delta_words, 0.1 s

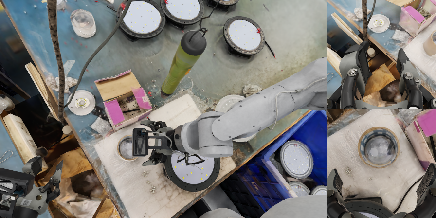R 62 650 84, -63 77 -1, -2 0 100, 120. L -176 589 22, 18 40 90, 98 0 -20, 39. Camera 748, 18 94 29, 98 -19 0

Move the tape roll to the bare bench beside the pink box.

R near 1 tipleft 1 open 1 L right 0 close 1
